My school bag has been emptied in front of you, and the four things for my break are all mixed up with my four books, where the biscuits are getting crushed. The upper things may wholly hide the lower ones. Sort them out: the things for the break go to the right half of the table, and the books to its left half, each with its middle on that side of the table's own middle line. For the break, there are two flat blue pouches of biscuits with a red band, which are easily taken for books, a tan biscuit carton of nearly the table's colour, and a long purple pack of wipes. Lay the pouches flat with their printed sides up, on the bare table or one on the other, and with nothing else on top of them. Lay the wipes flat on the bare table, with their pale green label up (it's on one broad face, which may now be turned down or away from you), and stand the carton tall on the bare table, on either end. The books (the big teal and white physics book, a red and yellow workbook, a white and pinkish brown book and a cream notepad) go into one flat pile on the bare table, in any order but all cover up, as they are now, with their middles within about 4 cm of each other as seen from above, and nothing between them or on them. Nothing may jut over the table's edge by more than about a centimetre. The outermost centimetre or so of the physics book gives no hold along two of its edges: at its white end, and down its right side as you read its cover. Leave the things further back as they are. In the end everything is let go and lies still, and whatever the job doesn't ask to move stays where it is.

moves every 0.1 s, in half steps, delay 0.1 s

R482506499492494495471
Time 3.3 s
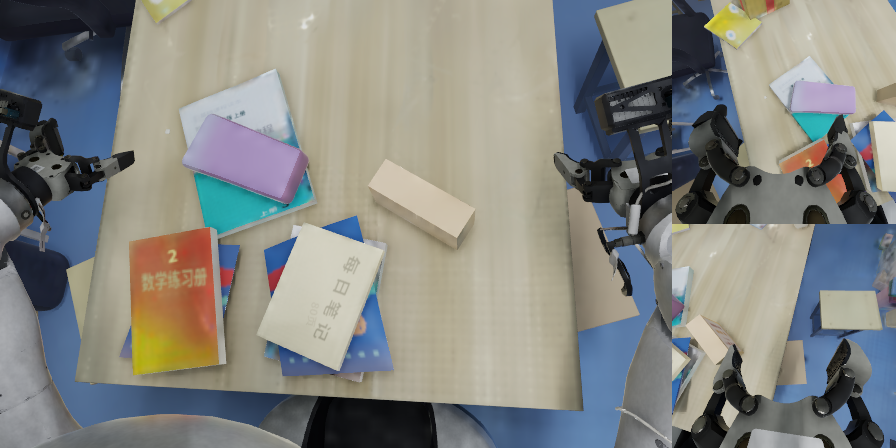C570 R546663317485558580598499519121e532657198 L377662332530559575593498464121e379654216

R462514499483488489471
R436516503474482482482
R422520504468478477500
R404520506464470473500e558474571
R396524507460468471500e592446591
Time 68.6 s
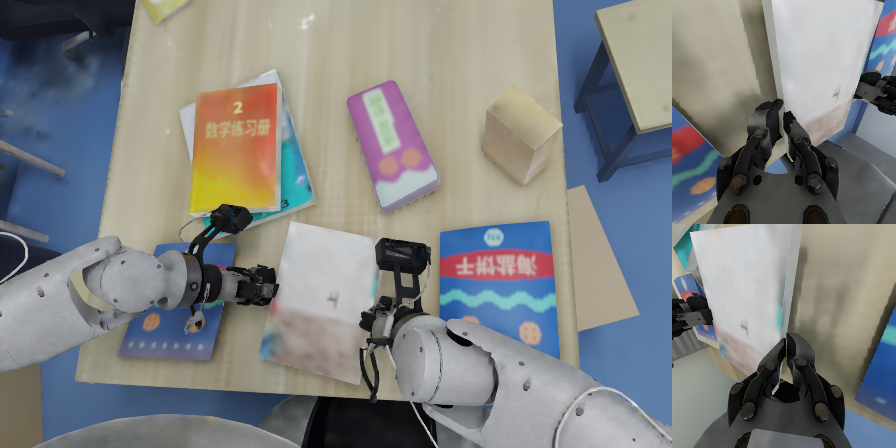C570 R469709272456583534587548493000e564635214 L431708281554584503581448472000e336622240

R476480504505498508500 L519490490
R476482504505498508500 L519490490
R474482504503496508500 L519490488
R476480504502496506500 L519490488
R476480504504498506500 L519490488
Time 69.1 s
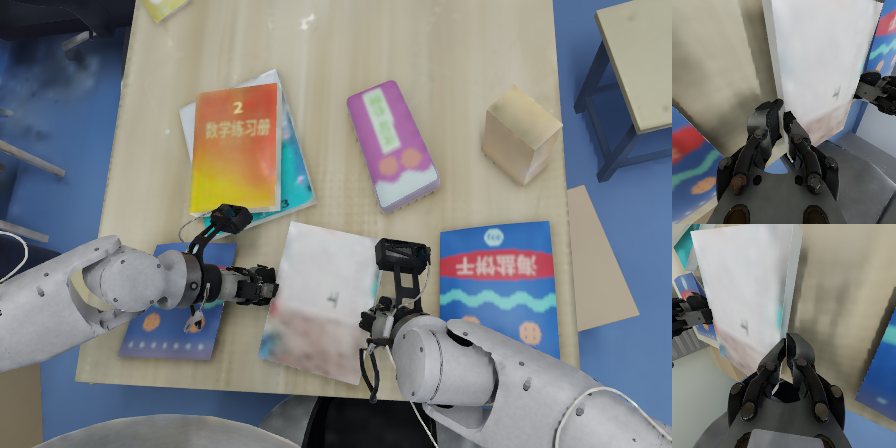C570 R469709272456583533587549493000e564635214 L431708281554584503581448472000e336622240

R476482504505498508500 L519490488
R474482504503496508500 L519490488
R476482504503496508500 L519490488
R476482504504498506500 L519490488
R476482504504498506500 L519490488
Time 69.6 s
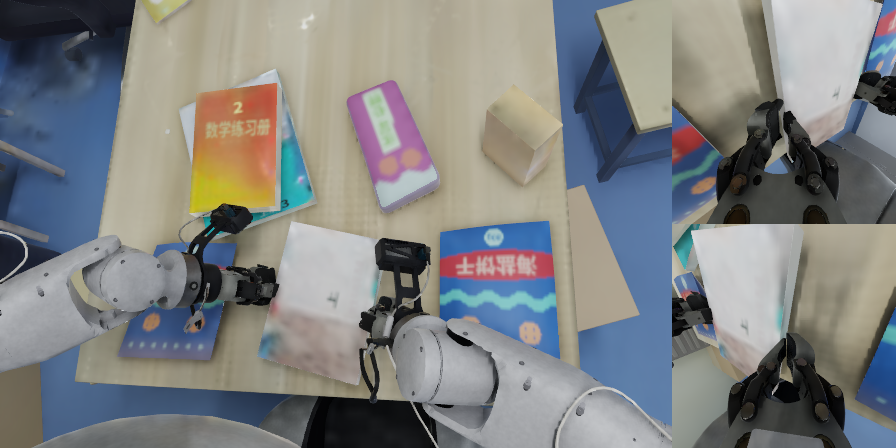C570 R469709272456583534587549494000e564635214 L431708281554584503581448472000e336622240

R474482504503498508500 L519490488
R474482502503496508500 L519490488
R474482502503496508500 L519490488
R476482504503496508500 L519490488
R476482504503498508500 L519490488
R476480504504498506500 L519490488
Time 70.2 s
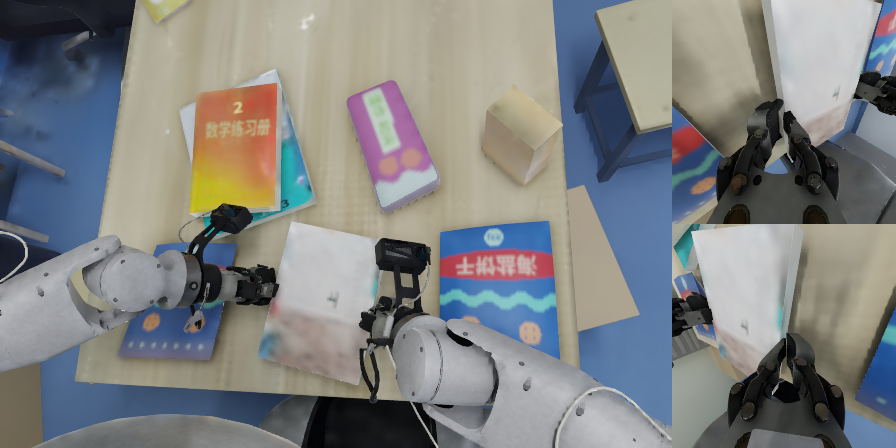C570 R469709272456583534587549494000e564635214 L431708281554584503581448472000e336622240

R476482504504498506500 L519490488
R474482504503496508500 L519490488
R474452506503496508500 L517460491
R473422508502498506500 L517430493
R461396533505496508500 L505406516502500494500
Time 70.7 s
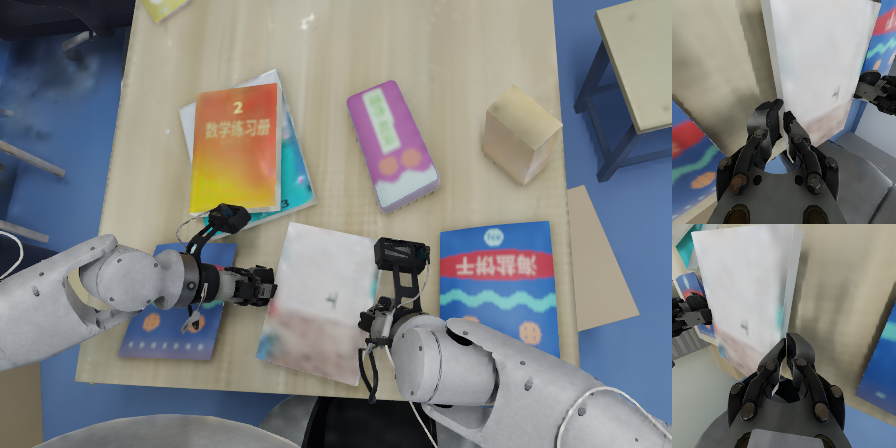C570 R469706272456584533587548493000e564634216 L430705281554584502581448473000e335621240

R450390552505492508500 L495400533
R429422592507490507500 L475434568502498494500
R411456620507488509500 L462470595500494496500
R402472630507488507500 L454488604498492496500
R402474630507486507500 L457488606500492494500e520516520
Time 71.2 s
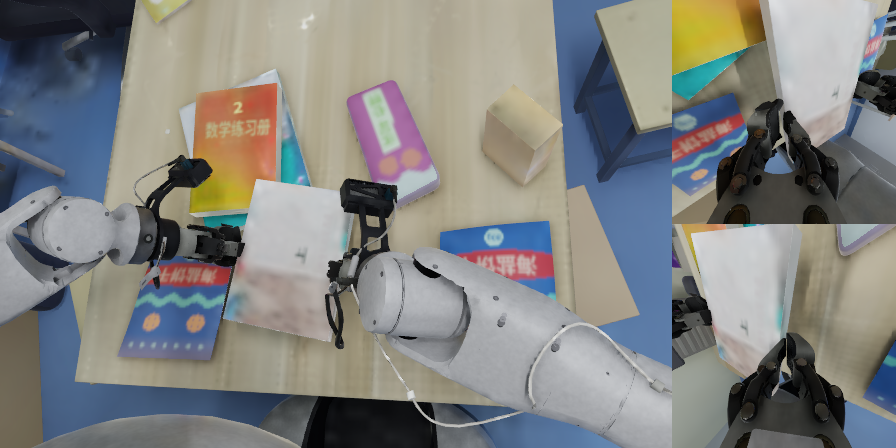C570 R459693290455584531587549496000e556635231 L420691298554584505583449476000e332614243

R402474628507486507500 L458488604500492494500e524522522
R402474626504486506500e395490591 L460488604502492494500
R400472625504484506500e385482586 L462488603500494494500
R396470623505486508500 L462488605500494494500
R401470616505488508500 L468490599502494494500
